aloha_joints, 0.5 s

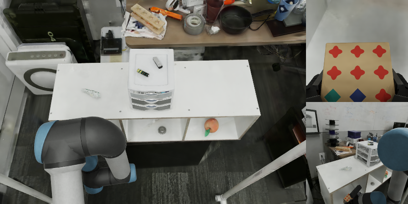R joints -173 -20 115 -229 -84 -6, 586 230 -196, 67 18 -72, 26 -96 1, 55. Camera 108 -77 1053, 46 -1 -89, -2 -100 0
[-3.022, -0.354, 2.005, -3.990, -1.472, -0.109, 0.65]

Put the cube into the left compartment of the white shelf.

[-3.049, -0.249, 1.934, -4.023, -1.452, -0.129, 0.19]
